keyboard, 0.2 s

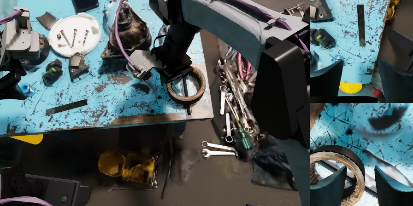R 6 533 284, -34 89 -30, -63 2 77, 45. L -312 403 211, 41 91 8, 22 -1 -98, 57. Camera 562, -6 93 36, 100 6 0

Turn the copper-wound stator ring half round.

R> a3 s1
